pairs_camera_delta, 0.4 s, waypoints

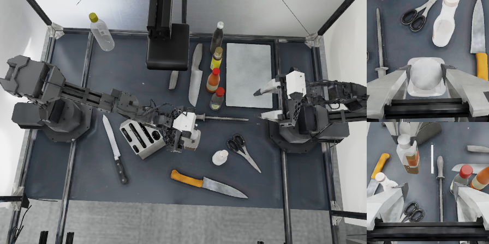R 229 -54 781, -81 12 57, 4 -96 26, 62. L 30 45 886, 68 31 66, -19 95 -25, 40. Camera 1037, 0 -26 -96

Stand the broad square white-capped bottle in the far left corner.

R: position x=+0 y=+0 z=+0 | L: position x=-5 y=-17 z=-35 rotation rx=+0.0 ry=-0.6 rz=-1.4 grip=-40
